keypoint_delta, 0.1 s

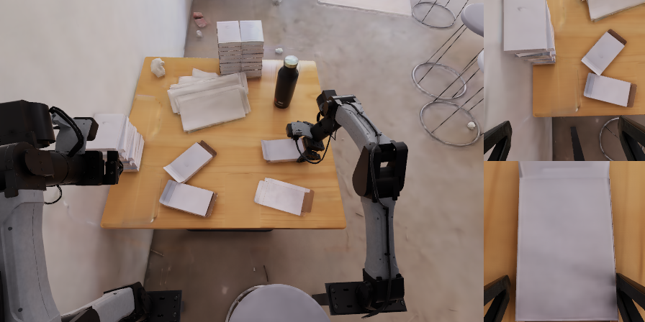R 210 793 496, -52 85 -7, -10 2 99, 98. L -316 513 268, -2 88 48, 100 1 2, 98. Camera 818, 1 87 49, 100 -1 0

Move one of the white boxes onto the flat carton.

R500503500500501503500499503 L500500500
